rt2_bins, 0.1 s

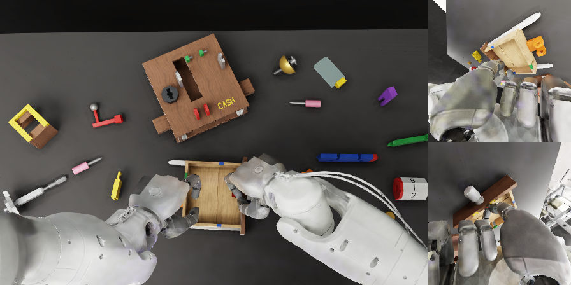R 367 -65 40, -18 18 -97, -97 -17 15, 0, tips -42 -88 187, -40 -93 187, -23 -75 100, -5 -78 94, 15 -85 83. L 364 18 84, -7 -38 -92, 100 -6 -5, 15, tips -39 85 193, -38 107 192, -17 77 102, 2 78 96, 21 80 84. Camera 260 -6 1026, 23 -3 -97, -11 -99 0

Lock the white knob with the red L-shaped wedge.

0 128 128 134 127 128 128 255 128 128 128 128 128 128 128 128 128 128 128 128 128 128 128 128 128 128 128 128 128 210 128 128 128 128 128 128 128 128 128 128 128 128 128 128 128
